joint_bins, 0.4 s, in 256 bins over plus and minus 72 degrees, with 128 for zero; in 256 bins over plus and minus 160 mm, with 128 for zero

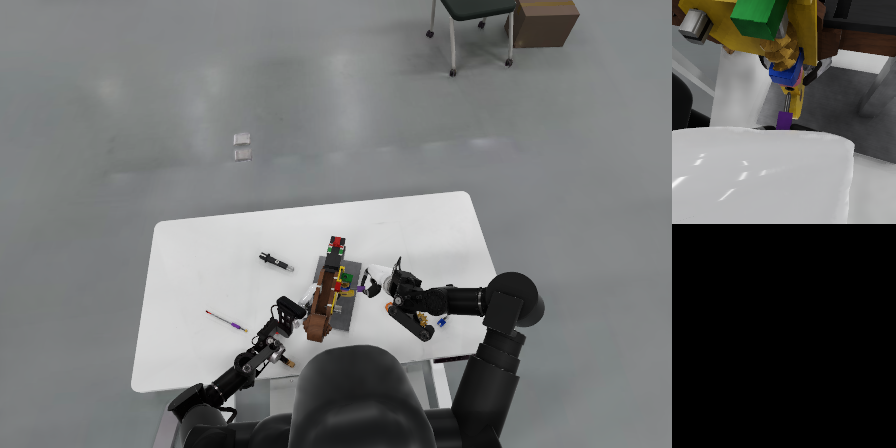R joints 103 -32 -26 108 -18 -22 -38, 389 -89 167, -17 63 -76, 98 5 -18, 12, tips -56 136 183, -63 168 193, -55 135 143, -77 133 138, -98 136 136. L joints -21 12 -34 -78 53 9 -10, 396 -19 127, 0 -100 6, 100 0 -1, 10, tips 23 140 188, 29 170 200, 30 137 150, 52 135 148, 72 138 148. Camera 2 -7 1229, 50 -1 -87, -6 -100 -2

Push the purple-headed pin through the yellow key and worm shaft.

133 130 121 128 134 126 134 0 128 128 128 128 128 128 128 128 128 128 128 128 128 128 128 128 128 128 128 128 128 128 0 128 128 128 128 128 128 128 128 128 128 128 128 128 128 128
